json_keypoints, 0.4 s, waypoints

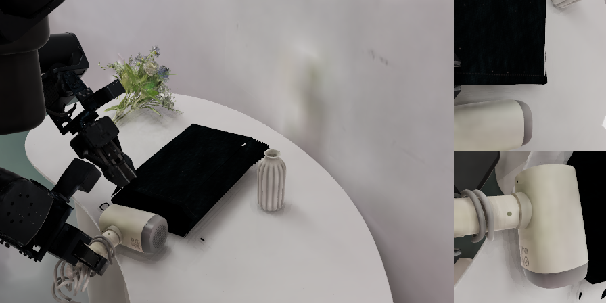R 73 -131 32, 49 28 -83, 50 -87 1, 44. L 182 17 100, 41 -51 -75, -79 -62 -1, 17. Camera -63 -1020 736, 36 80 -48, 91 -41 0
{"right": {"points": [14.1, -164.6, 130.9, 56.5, -103.6, 31.4, 88.6, -159.3, 31.7]}, "left": {"points": [132.1, 78.1, 190.4, 167.0, 5.4, 99.6, 196.1, 28.2, 100.0]}}

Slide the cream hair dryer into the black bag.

{"right": {"points": [38.8, -131.0, 130.8, 93.4, -90.3, 31.5, 102.9, -107.9, 31.6]}, "left": {"points": [133.5, 78.3, 191.7, 173.6, 10.6, 100.6, 189.4, 22.9, 100.6]}}
